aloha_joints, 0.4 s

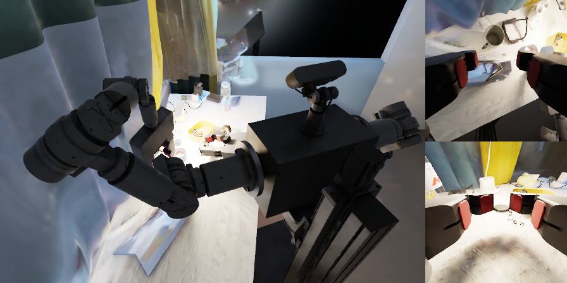R joints 123 -98 9 79 -27 -44 -115, 545 172 80, 71 62 -33, 66 -75 -1, 7. L joints 91 -58 -90 -111 37 -54 125, 324 421 221, 31 -2 -95, 60 -78 21, 106. Camera -431 449 981, 71 -25 -66, -33 -94 0
[1.587, -1.016, -1.574, -1.939, 0.647, -0.940, 2.184, 1.00, 2.152, -1.703, 0.159, 1.382, -0.478, -0.768, -2.006, 0.07]

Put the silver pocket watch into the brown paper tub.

[1.587, -1.016, -1.574, -1.939, 0.647, -0.940, 2.184, 1.00, 2.273, -1.730, 0.156, 1.445, -0.227, -0.908, -2.119, 0.00]
